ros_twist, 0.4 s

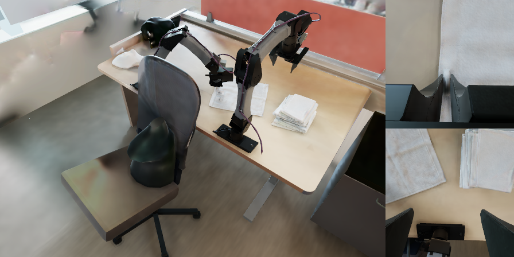R 277 -352 305, 44 2 -90, -1 -100 -3, 87. L 285 7 23, 70 30 -65, 37 -93 -3, 9. Camera -783 -674 965, 53 44 -73, 63 -78 -1

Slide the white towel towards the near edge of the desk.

right_twist: {linear: {x: 0.000, y: 0.000, z: 0.000}, angular: {x: 0.00, y: 0.00, z: 0.00}}
right_gripper: {position: 0.087}
left_twist: {linear: {x: 0.000, y: 0.000, z: 0.001}, angular: {x: 0.01, y: 0.00, z: 0.00}}
left_gripper: {position: 0.000}
